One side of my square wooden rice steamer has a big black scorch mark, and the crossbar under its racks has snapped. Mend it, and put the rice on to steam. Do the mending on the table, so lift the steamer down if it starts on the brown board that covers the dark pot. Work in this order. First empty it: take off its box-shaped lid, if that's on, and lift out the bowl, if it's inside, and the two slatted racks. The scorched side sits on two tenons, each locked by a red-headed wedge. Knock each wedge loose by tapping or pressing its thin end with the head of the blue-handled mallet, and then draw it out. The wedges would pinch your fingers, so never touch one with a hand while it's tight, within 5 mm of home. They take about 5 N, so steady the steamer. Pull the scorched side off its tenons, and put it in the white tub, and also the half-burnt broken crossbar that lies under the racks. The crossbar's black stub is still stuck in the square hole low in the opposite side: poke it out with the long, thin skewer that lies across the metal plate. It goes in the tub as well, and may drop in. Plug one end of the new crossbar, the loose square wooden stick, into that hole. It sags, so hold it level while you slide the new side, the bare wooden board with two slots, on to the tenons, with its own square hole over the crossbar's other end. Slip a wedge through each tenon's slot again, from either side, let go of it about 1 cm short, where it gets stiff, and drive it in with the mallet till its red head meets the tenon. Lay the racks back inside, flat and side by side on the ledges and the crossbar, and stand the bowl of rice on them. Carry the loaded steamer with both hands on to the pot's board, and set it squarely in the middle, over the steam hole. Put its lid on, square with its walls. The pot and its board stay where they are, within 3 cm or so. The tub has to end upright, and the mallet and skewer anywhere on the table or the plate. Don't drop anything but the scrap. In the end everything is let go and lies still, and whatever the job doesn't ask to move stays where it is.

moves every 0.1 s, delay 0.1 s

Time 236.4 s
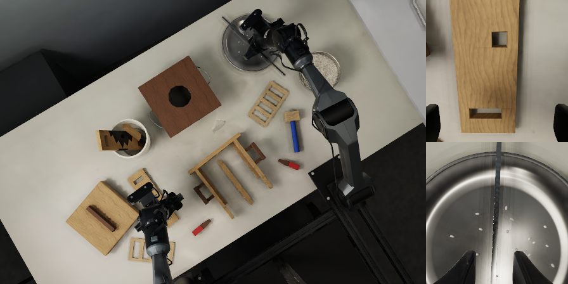C584 R531817367471591530569498572026 L459817229498600500581501559081

L495506497499499497500
L495506497
L497504498
L500502499
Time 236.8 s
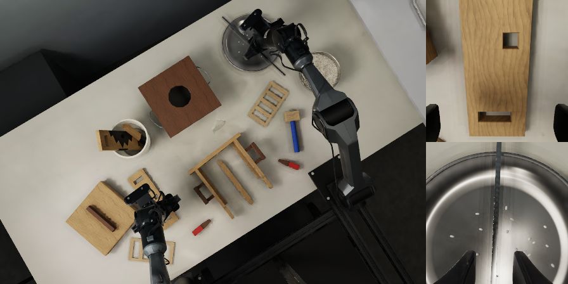C584 R531817367471591530569498572026 L457818228499600499581501559081

hold
hold
hold
hold
hold
